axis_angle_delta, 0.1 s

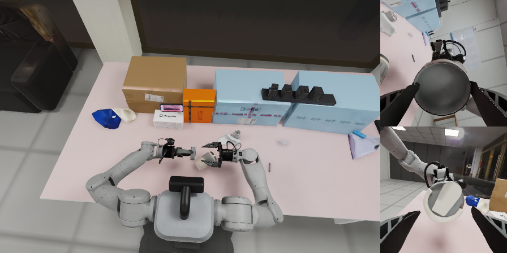R 346 -72 234, 0 100 0, 99 0 12, 82. L 346 -6 235, 0 -100 -1, -26 -1 96, 77. Camera -128 -28 1358, 50 3 -87, 6 -100 0

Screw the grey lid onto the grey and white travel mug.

right position: 0.0 0.9 0.0; rotation: -0.23 -0.25 -0.94 0.1
left position: 0.0 0.0 0.1; rotation: -0.92 -0.39 -0.05 0.1; gripper: 3.6
